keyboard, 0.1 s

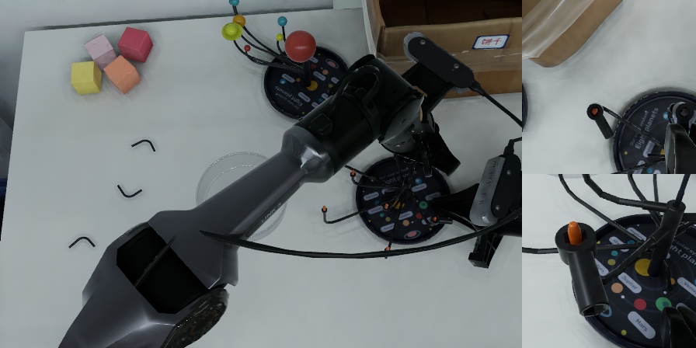R 144 868 332, -79 52 33, 38 0 92, 0. L 105 777 385, 25 93 26, 69 1 -72, 5. Camera 884, -10 91 41, 99 11 0

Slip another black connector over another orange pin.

R> a1 L> f2 x5
